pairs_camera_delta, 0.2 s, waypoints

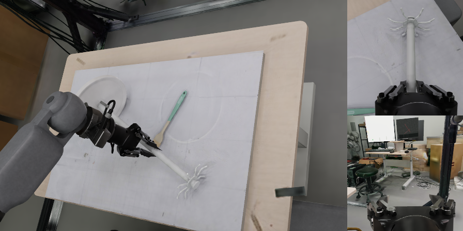R 537 -52 569, 8 -82 57, 83 -26 -49, 88. L -46 104 1027, 70 38 60, -53 84 8, 19. Camera 869, -56 -28 -78

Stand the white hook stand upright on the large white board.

L: position x=-10 y=-12 z=-12 rotation rx=-0.2 ry=+0.2 rz=-0.2 grip=-19
